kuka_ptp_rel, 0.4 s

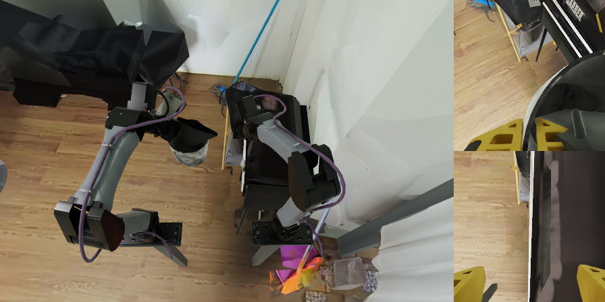R joints 22 89 61 -34 11 23, 356 -121 121, 51 -1 -86, -6 -100 -3, 67. L joints -10 69 71 -57 15 19, 291 134 248, 50 -35 -79, -56 -83 1, 5. Camera -193 -21 908, 51 -2 -86, -1 -100 1

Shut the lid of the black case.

R: PTP_REL {A1 0.54, A2 0.79, A3 -1.49, A4 2.48, A5 0.17, A6 0.39}
R: GRIP(67.2)
L: GRIP(0.0)
